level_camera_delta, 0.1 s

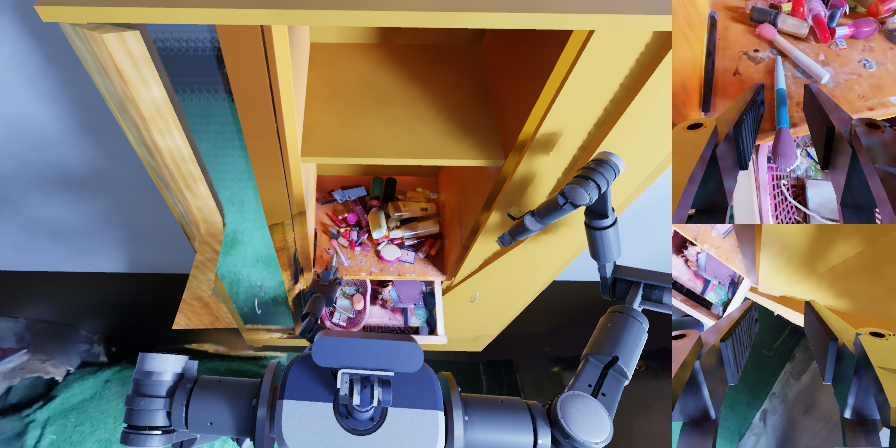R 461 912 572, 0 96 29, 83 -16 54, 34. L -8 1225 636, 19 57 80, 97 -1 -23, 29. Camera 1254, 0 83 56, 100 -1 0

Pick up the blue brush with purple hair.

R500500500500500500501 L499507500500500500501
